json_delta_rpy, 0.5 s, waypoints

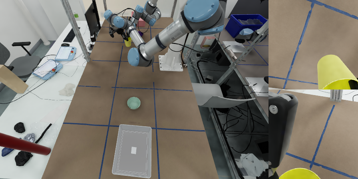R 509 -93 258, 44 25 -86, 33 -94 -10, 7. L 500 -16 294, -45 -25 -86, 33 -94 10, 26. Camera 375 1119 1004, 3 -58 -82, -100 -4 0

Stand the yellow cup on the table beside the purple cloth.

{"right": {"grip": 0.00}, "left": {"position": {"x": 10.4, "y": 4.8, "z": 22.0}, "rotation": {"roll": -0.2, "pitch": -0.3, "yaw": -0.1}, "grip": 0.30}}
